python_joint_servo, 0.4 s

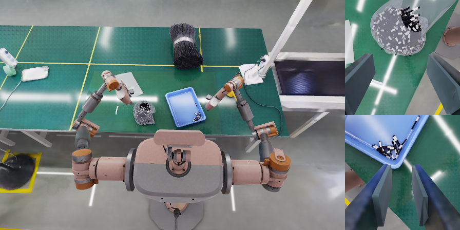R joints 148 -75 -121 -85 47 113 -11, 506 -204 189, 18 19 -96, 76 -65 1, 19. L joints -133 -66 126 -109 -55 111 15, 504 311 249, 10 -22 -97, -93 -38 -1, 52. Camera -189 6 1354, 47 3 -88, 3 -100 -1
right.servo_j([2.591, -1.318, -2.112, -1.480, 0.826, 1.968, -0.192])
right.gripper.move(0.019)
left.servo_j([-2.313, -1.155, 2.206, -1.903, -0.956, 1.936, 0.254])
left.gripper.move(0.052)

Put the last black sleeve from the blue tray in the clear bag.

right.gripper.move(0.018)
left.servo_j([-2.310, -1.144, 2.195, -1.905, -0.964, 1.936, 0.264])
